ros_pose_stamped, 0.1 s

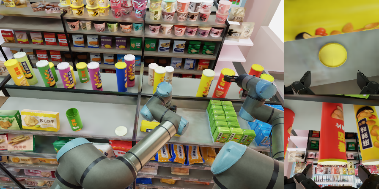R 880 -544 255, 89 0 -46, 0 100 0, 87. L 798 -160 41, 37 -11 -92, 30 95 1, 88. Camera 2 6 939, 72 -3 -69, -1 -100 3
right_pose: {position: {x: 0.8798, y: -0.5435, z: 0.2551}, orientation: {x: 0.000, y: 0.854, z: 0.000, w: 0.520}}
right_gripper: {position: 0.0873}
left_pose: {position: {x: 0.7975, y: -0.1603, z: 0.0413}, orientation: {x: 0.149, y: 0.969, z: -0.027, w: 0.196}}
left_gripper: {position: 0.0876}

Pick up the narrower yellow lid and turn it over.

right_pose: {position: {x: 0.8799, y: -0.5435, z: 0.2550}, orientation: {x: 0.000, y: 0.854, z: 0.000, w: 0.520}}
right_gripper: {position: 0.0876}
left_pose: {position: {x: 0.7977, y: -0.1612, z: 0.0322}, orientation: {x: 0.150, y: 0.969, z: -0.026, w: 0.196}}
